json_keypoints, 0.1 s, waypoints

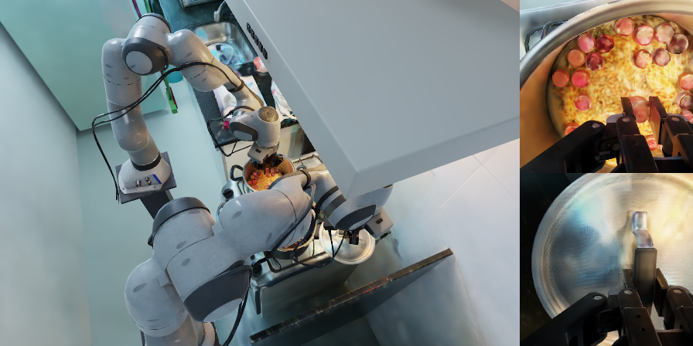R 572 -267 254, 0 0 -100, 52 86 0, 17. L 453 148 113, 0 1 -100, 98 -17 0, 17. Camera 172 -550 1223, 19 52 -83, 94 -35 -1
{"right": {"points": [571.9, -266.6, 374.2, 562.6, -282.5, 254.2, 581.8, -250.8, 254.2]}, "left": {"points": [452.6, 146.1, 232.6, 471.3, 144.5, 112.7, 434.5, 151.0, 112.7]}}

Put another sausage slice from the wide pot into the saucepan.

{"right": {"points": [571.6, -266.0, 374.3, 566.8, -274.7, 254.3, 577.2, -257.6, 254.3]}, "left": {"points": [450.7, 147.2, 275.1, 468.1, 144.8, 154.9, 431.7, 151.0, 155.2]}}
